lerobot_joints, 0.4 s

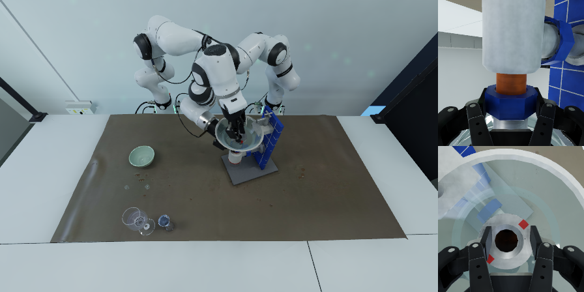R joints 32 21 6 -74 6 116 -27, 578 75 309, 18 32 -93, 90 -44 2, 50. L joints -60 29 1 -91 74 84 55, 573 75 228, 63 75 -18, -77 64 -1, 60. Camera 1044 -33 878, -59 3 -81, 2 100 2
{"right_j1.pos": 31.6, "right_j2.pos": 21.2, "right_j3.pos": 6.1, "right_j4.pos": -74.2, "right_j5.pos": 5.7, "right_j6.pos": 115.8, "right_j7.pos": -26.9, "right_grip.pos": 57, "left_j1.pos": -59.9, "left_j2.pos": 29.1, "left_j3.pos": 0.9, "left_j4.pos": -91.4, "left_j5.pos": 73.6, "left_j6.pos": 83.7, "left_j7.pos": 55.1, "left_grip.pos": 69}

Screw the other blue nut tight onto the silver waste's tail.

{"right_j1.pos": 31.4, "right_j2.pos": 20.4, "right_j3.pos": 6.2, "right_j4.pos": -78.6, "right_j5.pos": 6.3, "right_j6.pos": 117.6, "right_j7.pos": -27.2, "right_grip.pos": 57, "left_j1.pos": -60.5, "left_j2.pos": 49.7, "left_j3.pos": 3.2, "left_j4.pos": -61.2, "left_j5.pos": 67.1, "left_j6.pos": 64.6, "left_j7.pos": 60.8, "left_grip.pos": 23}
